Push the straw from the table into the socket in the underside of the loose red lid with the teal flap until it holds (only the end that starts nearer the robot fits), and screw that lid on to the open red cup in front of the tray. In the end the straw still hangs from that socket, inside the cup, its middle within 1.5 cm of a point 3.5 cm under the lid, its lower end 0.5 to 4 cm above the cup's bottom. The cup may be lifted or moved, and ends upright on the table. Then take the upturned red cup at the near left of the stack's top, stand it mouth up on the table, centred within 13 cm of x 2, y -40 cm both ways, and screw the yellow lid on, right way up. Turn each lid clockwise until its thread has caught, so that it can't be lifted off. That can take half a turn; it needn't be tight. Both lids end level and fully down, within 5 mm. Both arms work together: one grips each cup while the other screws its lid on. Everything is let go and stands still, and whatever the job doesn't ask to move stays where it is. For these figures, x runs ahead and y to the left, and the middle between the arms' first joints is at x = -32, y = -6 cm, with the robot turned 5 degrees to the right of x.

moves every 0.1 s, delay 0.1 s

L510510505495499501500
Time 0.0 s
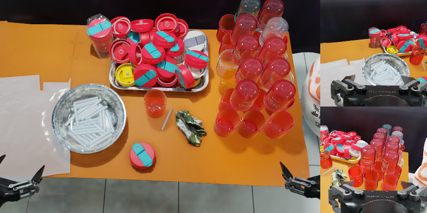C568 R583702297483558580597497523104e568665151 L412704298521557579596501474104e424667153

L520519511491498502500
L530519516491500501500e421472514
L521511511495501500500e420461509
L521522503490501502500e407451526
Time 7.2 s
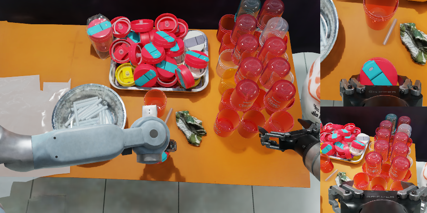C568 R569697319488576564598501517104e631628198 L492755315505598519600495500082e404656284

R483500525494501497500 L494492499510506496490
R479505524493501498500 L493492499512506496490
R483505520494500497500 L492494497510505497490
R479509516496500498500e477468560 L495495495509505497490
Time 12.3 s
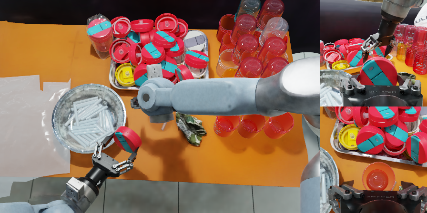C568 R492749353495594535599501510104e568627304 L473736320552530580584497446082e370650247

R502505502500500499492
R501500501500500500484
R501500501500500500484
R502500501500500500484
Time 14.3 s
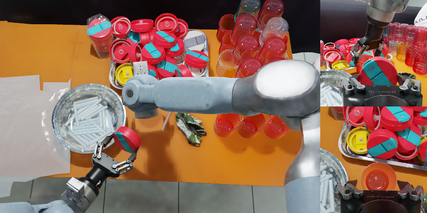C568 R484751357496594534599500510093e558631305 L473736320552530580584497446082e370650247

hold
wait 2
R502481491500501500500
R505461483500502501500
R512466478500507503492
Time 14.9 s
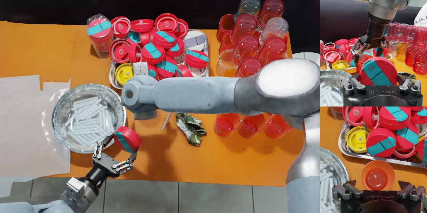C568 R485747354497594534600500509095e560629305 L473736320552530580584497446082e370650247

R519483475500511505492e535500493
R517497477499509503484e528508493
R518499477499510504484
R521499476499513505484
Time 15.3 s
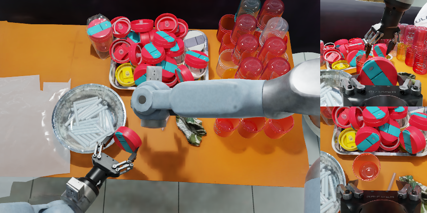C568 R491740347497593535600505495082e572627303 L473736320552530580584497446082e370650247

R523501477499511504484
R516509480499512505484
R516516483499514505484
R512515487499510503484
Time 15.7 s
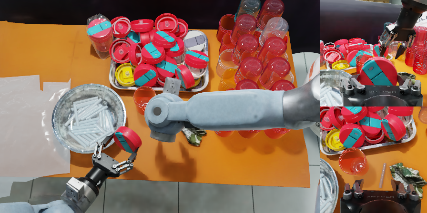C568 R500742340498593536596512476060e580630300 L473736320552530580584497446082e370650247

R503515494499506503484e498504500
R498517500500505503484e493504502
R501517502500505501484
R500514501500504501484
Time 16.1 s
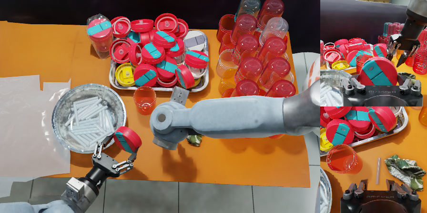C568 R501748337497594535593515466039e581633299 L473737320552530580584497446082e370650247

R499512501500503501488
R499510501500502501493
R499508501500502501500
R499507501
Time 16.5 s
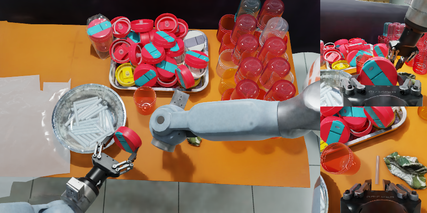C568 R501753337498594535591516462025e580636298 L473737320552530580584497446082e370650247

R498506501500502501500e495501502
R499506501e495501502
R500505502501502500500
R500503502
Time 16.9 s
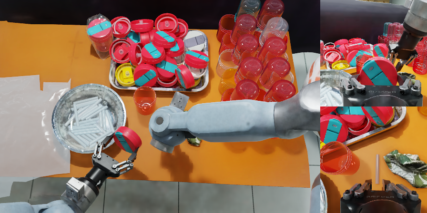C568 R501755338498594535590517460024e579637298 L473737320552530580584497446082e370650247

hold
hold
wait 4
R503511510
R506523519
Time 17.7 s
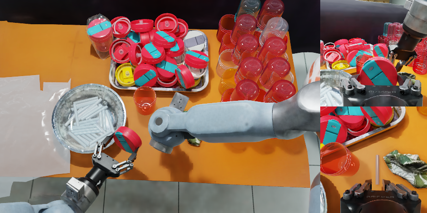C568 R501756338498593535590517459024e578638298 L473737320552530580584497446082e370650247

R507518515
R506515512
R502516513
R504516511 Le499503492
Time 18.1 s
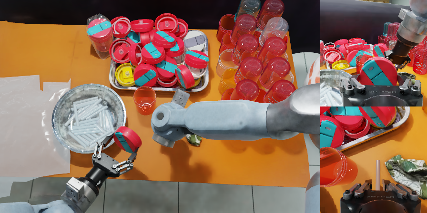C568 R502763344498593535590517460024e576642298 L473737320552530580584497446082e370651247

R503513507 Le498504491
R501507503499500500492
R500503500499500500492
R500500501500500500486
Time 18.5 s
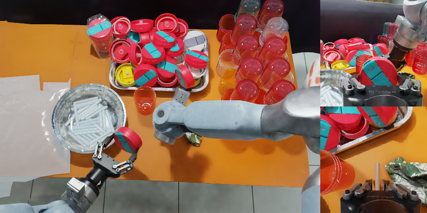C568 R503768346498594535590517459020e574644298 L473737320552530580584497446082e369651245

R499499500500500500488
R500499500500500500490
R500499500500500500492
R500499500500500500495
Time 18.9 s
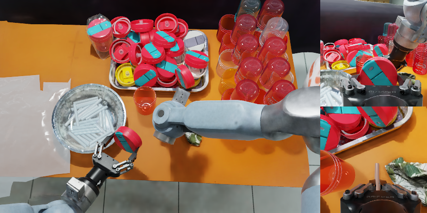C568 R503768346498594535590517459009e574644298 L473736320552530580584497446082e369651245

R500499500500500500495
R500485497
R499471494500501501492
R497465493500501503492
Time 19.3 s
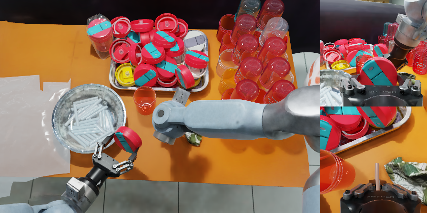C568 R503764346498594535590517459009e576642298 L473736320552530580584497446082e369651245

R490466494499503508492
R485467495498505513492
R488478499499503510492 Le499503493
R488478498499504511492 L501500501e500504493
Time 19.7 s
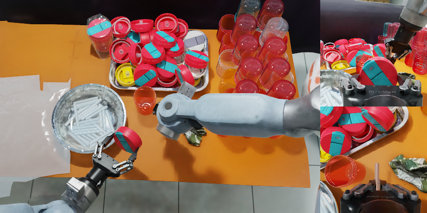C568 R500752344489593534585526454009e584637296 L473736320552530580584497446082e369651244

R483473496498506515492 L500501502
R489479499499505510492
R489482498498504509492 L501500502
R487481496498504511492e516508488 L502500502
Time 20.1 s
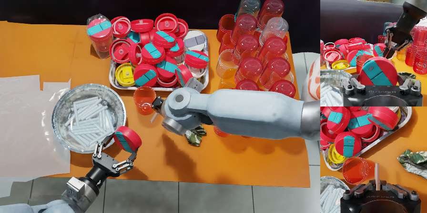C568 R495743343477592533577538448009e591637293 L473737320552530580584497446082e369652243

R489479500499504511492e517509487 L503500502
R492490497499502506492 L502500502
R493491498499502505492 L501500502e500505493
R493490498499503506492 L501501502e500505492
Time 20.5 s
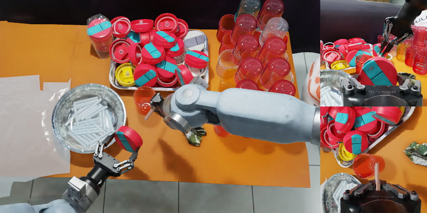C568 R491737343468589533569545444009e595639289 L474737321552530580584497446082e370653243

R495490499499503506492
R496492498499502505492
R497494499500501504492 L501500501
R496495499500501503492
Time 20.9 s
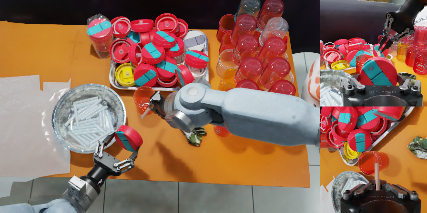C568 R489733343463587533564549442009e597639288 L474737321552530580584497446082e370653242

R497495498499501503492
R497494499499501503492
R497495500500502503492 L501500501
R497497499 Le500503494
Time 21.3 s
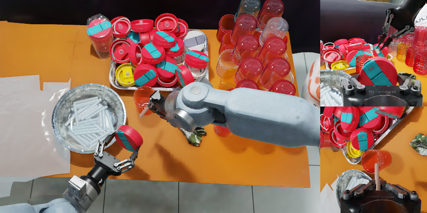C568 R488731343460586533562552440009e599640287 L474737321552530580584497446082e370654242

Le500503494
hold
hold
hold
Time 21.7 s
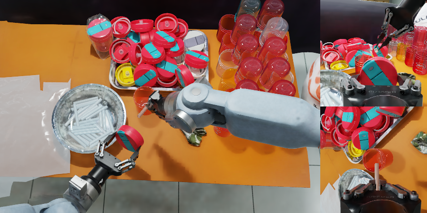C568 R487730342459585534560553440009e599640286 L475737321552530580584497446082e370654240

hold
hold
hold
hold
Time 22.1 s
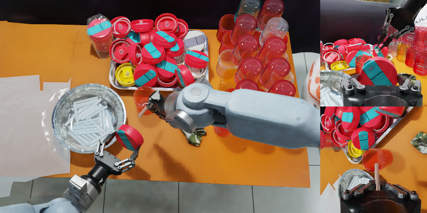C568 R487730342459585534560553440009e599640286 L474737321552530580584497446082e370654240

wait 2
L504484510
L508467521
L511462526
L511471521
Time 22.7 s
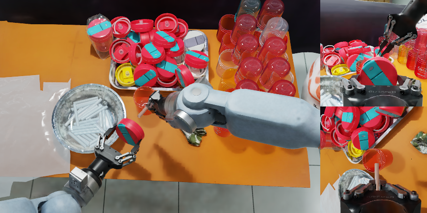C568 R487730342459585534560553440009e599640286 L476731326552531580584497446082e369652241

L509488514
L509495512e504508502
L506500507e504507499
L503502505
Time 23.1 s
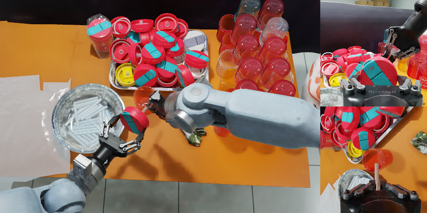C568 R487730342459585534560553440009e599640286 L479726332552530580584497446082e369653243

L503503504
L504502505
L503502506
L503501507
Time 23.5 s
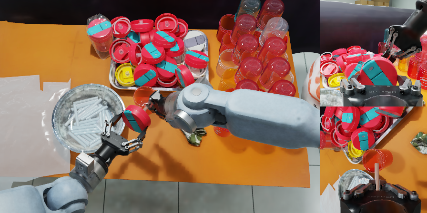C568 R488730343460585534560553440009e599640286 L480727333552530580584497446082e370654243

L503502507
L501502506
L500501504
R498499498 L499501502
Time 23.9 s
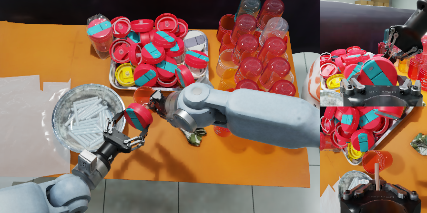C568 R488731343460585534560553439009e599640286 L482727335553530580584497446082e371655244

R498499498 L499501502
R498499498 L499500502
R498500498 L499500502
R498500498 L499501502
R498499498 L499501502
R498499498 L499500502
R498500498 L499500502
R498500498 L499500502
R498499498 L499500502
R498500498 L499500502
R498500498 L499500502
R498499498499499500532 L500500502
R498499498499499500532 L500500502
R500500501500500500525 L500499502
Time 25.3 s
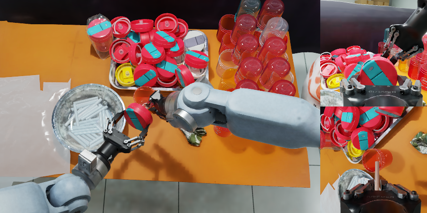C568 R487730342459585533560553440023e599640286 L481728335552530580584497446082e371655244

R506503504501501499508
R505502504
R504501503
R503501502
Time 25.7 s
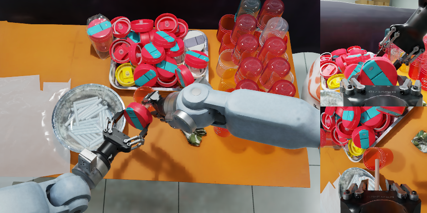C568 R487730342459585533560553440039e599640286 L481727335552530580584497446082e371655245

R502501501
R509488497501499499540 L498499497
R517476492503498498540 L496498495
R510479495503498499540 L497499495
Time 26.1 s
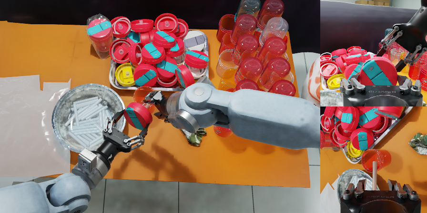C568 R490728341460585534561552441059e601639285 L481727335552530580584497446082e371655244

R506496500507494497534 L498497495493497498490
R510509506511490494523 L497494494487493497490
R513512507513489493512 L499486495486492497490
R513511508513489493500 L500485495486493497490
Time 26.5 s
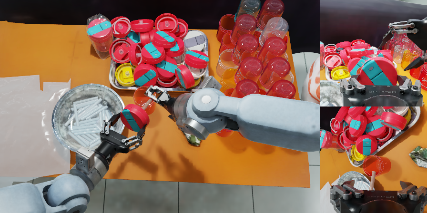C568 R494727343462583541570555454101e604635284 L479727333547539579588489453082e370653244

R513512507513489493500e499482506 L500485496486493496490
R513512508513489493500e497478509 L499486497486492497490
R513512509513489492500 L499486496486493497490
R512512509513489492500 L499485496487493497490e499499498
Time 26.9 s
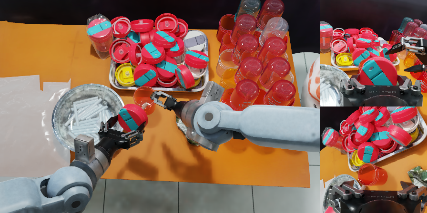C568 R500731347463578551581554476103e604630285 L477723331540555574592476468082e368650244

R509512507513489492500e490487511 L497486497487492497490e500501499
R506512506513489493500e486485514 L499488496486492496490
R502511505514488492500 L499487497486493497490
R502513503513489492500 L498485499486493497490
